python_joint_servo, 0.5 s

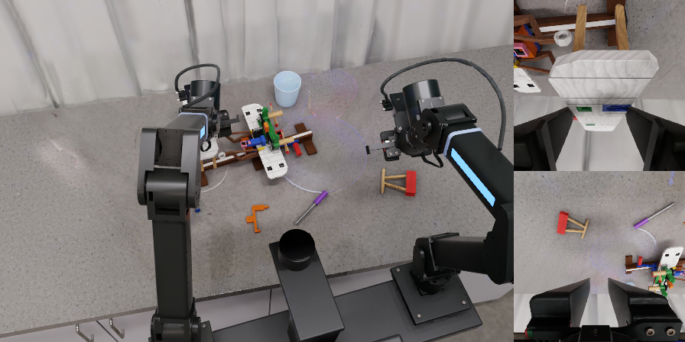R joints -5 64 45 -45 0 1, 257 -275 254, 41 -5 -91, 10 99 0, 24. L joints -20 123 81 -14 -11 -15, 494 103 156, 55 -1 -83, 3 100 0, 56. Camera -237 174 1146, 50 -14 -85, -28 -96 0
right.servo_j([-0.084, 1.116, 0.786, -0.794, 0.005, 0.011])
right.gripper.move(0.024)
left.servo_j([-0.344, 2.153, 1.415, -0.252, -0.188, -0.262])
left.gripper.move(0.056)

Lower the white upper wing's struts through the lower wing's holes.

right.gripper.move(0.023)
left.servo_j([-0.666, 2.230, 1.626, -0.407, -0.430, -0.576])
left.gripper.move(0.015)
